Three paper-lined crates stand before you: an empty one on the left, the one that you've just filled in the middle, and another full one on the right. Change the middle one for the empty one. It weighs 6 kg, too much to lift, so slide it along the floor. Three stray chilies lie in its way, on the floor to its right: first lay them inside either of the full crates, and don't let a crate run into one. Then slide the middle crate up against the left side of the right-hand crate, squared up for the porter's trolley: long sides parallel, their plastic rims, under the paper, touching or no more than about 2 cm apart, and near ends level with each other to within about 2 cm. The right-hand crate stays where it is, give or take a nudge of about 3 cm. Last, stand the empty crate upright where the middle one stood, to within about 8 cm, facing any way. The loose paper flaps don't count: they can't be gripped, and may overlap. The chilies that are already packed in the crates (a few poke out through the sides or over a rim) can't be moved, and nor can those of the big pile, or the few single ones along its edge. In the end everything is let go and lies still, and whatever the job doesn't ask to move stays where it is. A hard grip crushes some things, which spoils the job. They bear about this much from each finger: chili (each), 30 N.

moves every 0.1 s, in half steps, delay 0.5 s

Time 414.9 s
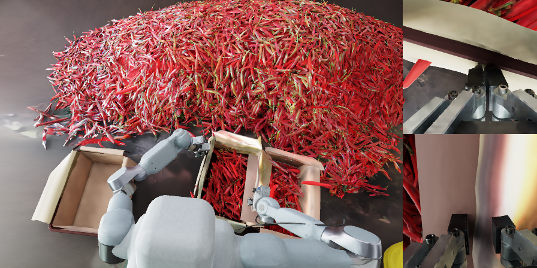C566 R580837296500597523598505481019e632701237 L518844365547588502504500400002e419765301

R506502501
R506502501
R506502501500504498514 L473502485
R506502501501506496500 L446504469
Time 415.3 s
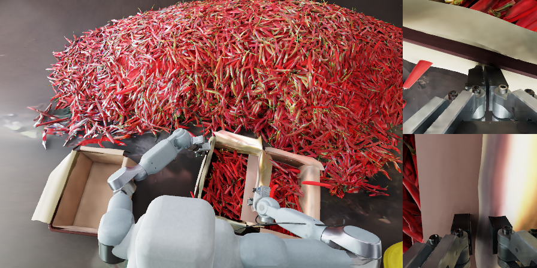C566 R579837296499597523598506483014e632701237 L518844366547588501504500400002e419765301

R504502501501506496496 L444512437500510502500
R495500497500504498492 L461510412500520500500
R495500495500506498494 L473510395500526500500
R501502494499508496500 L468512394500526502500
R501502494499506496500 L479508398500522500500e461508452
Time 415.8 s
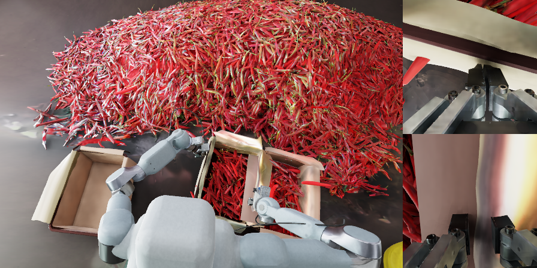C566 R581838297502597524598504480024e632702238 L511845361547588501502499400002e413765298

R501502494499506496500 L486508403500520500500e469510451
R501502494499508496500 L509506425500510500500
R501502494499506496500 L521502447
R513504492 L536494463
